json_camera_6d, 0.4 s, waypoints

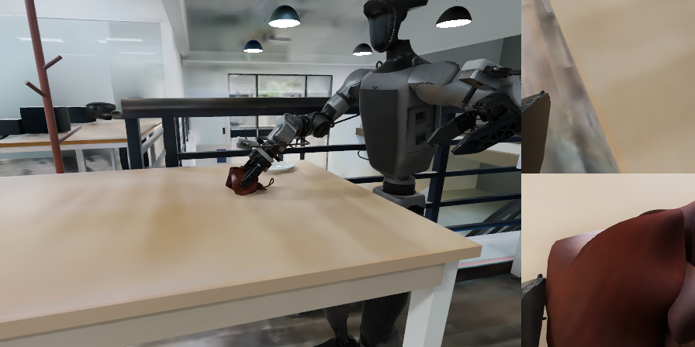R -53 19 812, -67 74 8, -15 -23 96, 80. L 286 -45 442, -82 51 27, 15 -26 95, 80. Camera 252, 0 -97 -25
{"right": {"position": [-0.053, 0.019, 0.812], "rotation": [-0.724, -0.636, -0.266, -0.147, -0.235, 0.961], "gripper": 0.080}, "left": {"position": [0.286, -0.045, 0.442], "rotation": [-0.559, -0.818, -0.137, 0.147, -0.261, 0.954], "gripper": 0.080}}

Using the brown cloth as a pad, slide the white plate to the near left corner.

{"right": {"position": [-0.053, 0.022, 0.814], "rotation": [-0.723, -0.634, -0.276, -0.149, -0.246, 0.958], "gripper": 0.066}, "left": {"position": [0.287, -0.047, 0.440], "rotation": [-0.553, -0.823, -0.130, 0.156, -0.256, 0.954], "gripper": 0.080}}
